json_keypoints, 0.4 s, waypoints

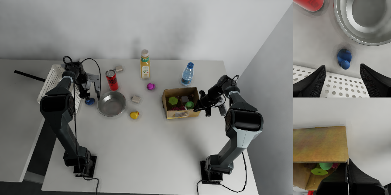R 287 -244 92, -8 42 -90, -99 -12 3, 3. L 365 357 90, 2 -2 -100, -97 -26 -2, 68. Camera -167 -8 939, 52 3 -85, 5 -100 -1
{"right": {"points": [296.0, -295.0, 200.3, 298.6, -242.6, 91.7, 275.3, -245.5, 92.3]}, "left": {"points": [362.0, 358.7, 210.2, 322.4, 345.5, 89.3, 407.6, 368.2, 91.1]}}

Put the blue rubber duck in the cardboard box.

{"right": {"points": [295.0, -295.1, 200.7, 294.8, -242.4, 92.4, 275.0, -244.9, 93.1]}, "left": {"points": [361.0, 361.6, 206.4, 317.6, 349.5, 86.7, 403.1, 372.3, 86.1]}}
